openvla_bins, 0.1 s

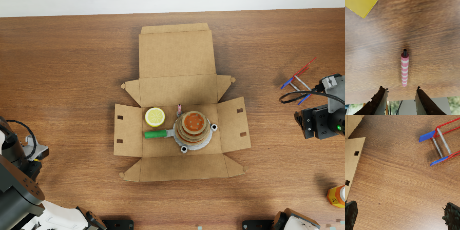R 346 -6 700, -13 -20 97, 96 -25 8, 82. L -415 202 815, -7 73 68, 96 22 -14, 30. Camera 867, -3 -36 -93

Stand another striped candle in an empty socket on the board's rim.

128 128 128 128 128 128 222 128 130 131 128 128 129 81
